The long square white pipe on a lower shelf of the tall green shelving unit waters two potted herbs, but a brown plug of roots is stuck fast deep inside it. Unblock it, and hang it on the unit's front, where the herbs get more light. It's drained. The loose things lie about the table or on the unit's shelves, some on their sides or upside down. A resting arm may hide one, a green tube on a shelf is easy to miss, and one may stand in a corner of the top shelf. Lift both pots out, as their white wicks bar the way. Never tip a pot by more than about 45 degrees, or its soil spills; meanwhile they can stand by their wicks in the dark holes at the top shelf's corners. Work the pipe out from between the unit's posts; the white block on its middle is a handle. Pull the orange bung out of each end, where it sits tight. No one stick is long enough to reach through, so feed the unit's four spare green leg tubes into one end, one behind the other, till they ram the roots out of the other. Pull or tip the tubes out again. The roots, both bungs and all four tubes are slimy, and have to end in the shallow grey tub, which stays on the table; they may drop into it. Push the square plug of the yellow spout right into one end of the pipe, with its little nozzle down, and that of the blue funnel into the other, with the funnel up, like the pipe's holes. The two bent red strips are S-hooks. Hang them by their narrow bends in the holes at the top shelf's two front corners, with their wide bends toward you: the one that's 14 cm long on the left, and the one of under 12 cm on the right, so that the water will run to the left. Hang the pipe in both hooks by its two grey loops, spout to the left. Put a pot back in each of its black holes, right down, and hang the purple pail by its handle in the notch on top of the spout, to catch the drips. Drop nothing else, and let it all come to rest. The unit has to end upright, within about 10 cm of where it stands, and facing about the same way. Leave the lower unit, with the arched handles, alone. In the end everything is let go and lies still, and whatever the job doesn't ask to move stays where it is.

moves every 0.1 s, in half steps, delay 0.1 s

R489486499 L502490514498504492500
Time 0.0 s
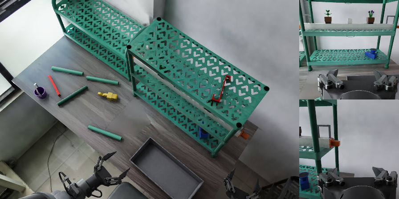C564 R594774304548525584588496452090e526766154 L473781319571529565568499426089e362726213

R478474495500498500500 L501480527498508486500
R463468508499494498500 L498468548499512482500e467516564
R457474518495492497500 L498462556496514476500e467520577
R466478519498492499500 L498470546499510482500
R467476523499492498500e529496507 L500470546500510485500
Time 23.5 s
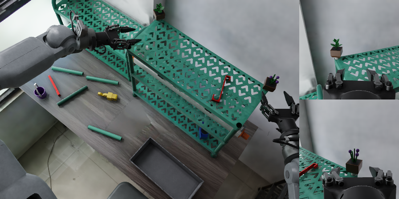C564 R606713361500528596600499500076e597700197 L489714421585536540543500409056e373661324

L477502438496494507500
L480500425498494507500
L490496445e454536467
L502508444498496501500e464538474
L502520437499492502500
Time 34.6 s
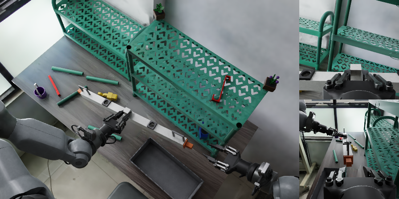C564 R552762323428544554559498581045e595709193 L476779371556535575583478448026e371688329

R484518508499494502500 L504516501
R486516508498496501500 L505510503501500496490
R486516504498494499500 L505510503e495522495
R486516504498494499500 L506508500e487526491
R489514505 L502506501499498496490
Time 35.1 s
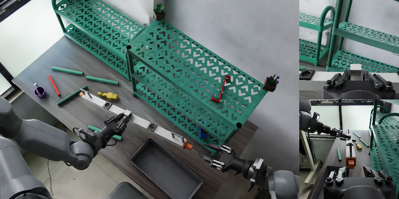C564 R549765324426545550555499583045e594712197 L477784370556534575583476449026e373692331

R489512505498496501500 L505508503
R493510504 L507502502
R494506502 L505496503
R496504499 L505492503e492504494
R496504499 L505492503e492504494
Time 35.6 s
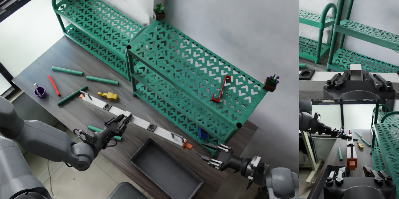C564 R548767325425546548553500585045e594712200 L476786370556535575583475450026e374694331

R498504499 L505492503
R498504499 L507492502
L505492503
L505492503
L505492503
L505492503
L505492503
L504494501
L502496501
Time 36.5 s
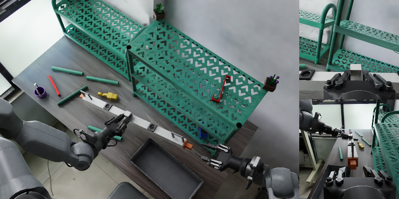C564 R547768325425546547553500585045e594713200 L477786370556534575583475450026e373695330

L502496501
L502496501
L502496501
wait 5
R487506507
R476514512
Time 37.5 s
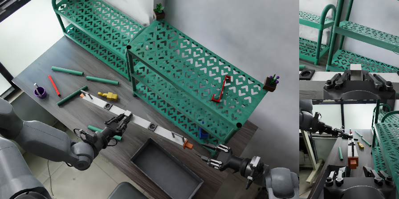C564 R547768325425546547553500585045e594713200 L477785371556534575583475450026e373695330

R469518516
R469516514
R472512512
R478510510
R484508508
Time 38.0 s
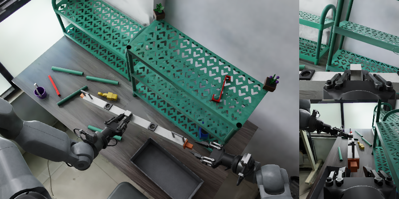C564 R541772329425546547553500585045e593715203 L477785371556534575583475450026e373695330

R489504505
R491504504
R489506505501500502500
R485508506
R487508507
